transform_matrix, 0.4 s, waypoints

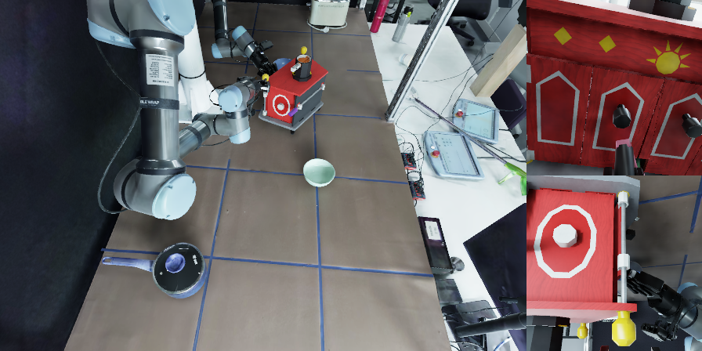R 328 -146 294, 26 88 -39, -96 28 0, 39. L 393 86 123, 67 -59 -45, -59 -79 17, 21. Camera 404 -1125 1024, -3 57 -82, 100 7 1
right matrix: -0.110 -0.960 0.259 0.328 -0.378 0.281 0.882 -0.146 -0.919 -0.001 -0.393 0.294; gripper: 0.039
left matrix: 0.455 -0.586 0.671 0.393 -0.151 -0.793 -0.590 0.086 0.877 0.167 -0.449 0.123; gripper: 0.021

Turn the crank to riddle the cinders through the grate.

right matrix: -0.110 -0.960 0.259 0.328 -0.377 0.281 0.882 -0.146 -0.920 -0.001 -0.393 0.294
left matrix: 0.483 -0.574 0.661 0.399 -0.109 -0.789 -0.605 0.095 0.869 0.220 -0.443 0.117
